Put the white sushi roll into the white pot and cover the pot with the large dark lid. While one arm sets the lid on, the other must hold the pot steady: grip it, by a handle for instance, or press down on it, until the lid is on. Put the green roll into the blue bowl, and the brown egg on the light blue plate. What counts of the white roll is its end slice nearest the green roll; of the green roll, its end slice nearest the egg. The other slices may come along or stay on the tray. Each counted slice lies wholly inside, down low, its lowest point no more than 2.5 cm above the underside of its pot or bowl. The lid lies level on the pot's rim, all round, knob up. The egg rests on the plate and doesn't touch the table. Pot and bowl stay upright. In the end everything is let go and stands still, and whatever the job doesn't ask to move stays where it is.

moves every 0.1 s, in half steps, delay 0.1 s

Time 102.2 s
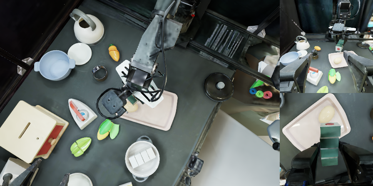C577 R494647284494600495435500576036 L451612232542503591591499458069

R438488517501502497500
R426488524
R441494518501504497500
R444498517501504497500
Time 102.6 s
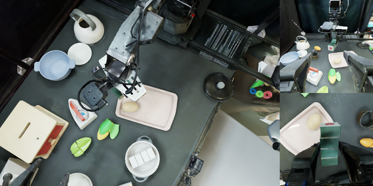C577 R483645288494600495436500577036 L451612232542503591591499458069

R437498519501504497500
R426498524
R441498518501504497500
R442500517503504497500
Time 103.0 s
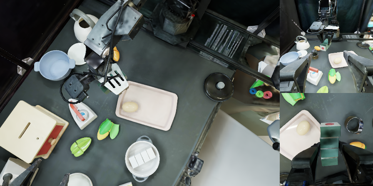C577 R472644293495600496438500578036 L451612232542503591591499458069

R437500519
R424500524501504497500
R439500521
R441502520501504497500
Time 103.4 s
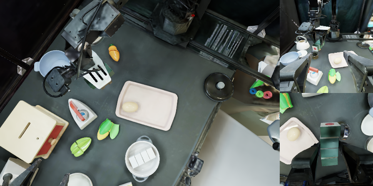C577 R461644297496600497440500580036 L451612232542503591591499458069

R435502520
R424502524501504497500
R441502520
R441502518501504497500
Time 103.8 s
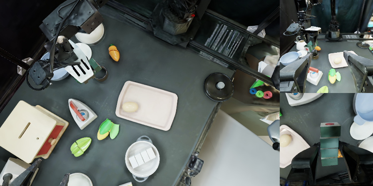C577 R451644301497600498441500580036 L451612232542503591591499458069

R434504518
R426506524500502496500
R440504522
R440504522501504497500
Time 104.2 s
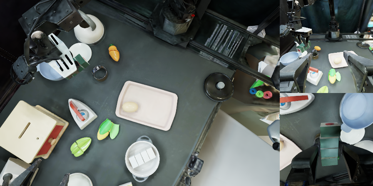C577 R440645305499600499442500581036 L451612232542503591591499458069

R434502518
R424504524501504497500
R440502522
R446506520
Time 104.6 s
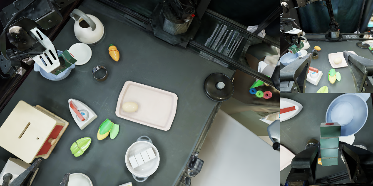C577 R428646310501600500444501583036 L451612232542503591591499458069

R448508515500502500500
R450508514
R457508516502502499500
R464504513
